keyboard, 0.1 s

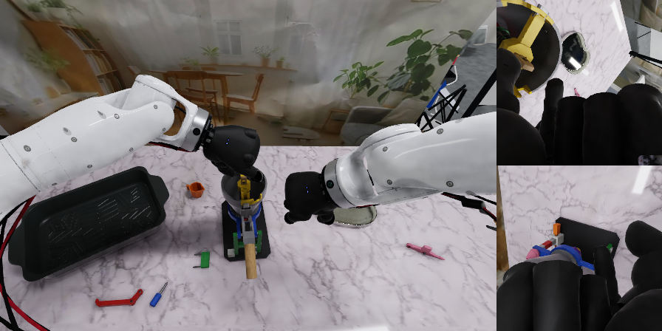R 135 487 308, 35 94 1, 83 -30 -46, 26, tips -18 -130 186, -2 -168 194, -24 -135 99, -2 -129 88, 10 -129 84. L -8 449 402, 5 98 17, 100 -4 -1, 36, tips -19 132 200, -6 174 192, -23 135 90, -9 132 79, 7 126 76. Camera 705, 0 73 68, 100 -1 0

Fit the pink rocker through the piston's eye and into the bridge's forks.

R> d10 f4 w3 i1 e3 l1 x2 L> z5
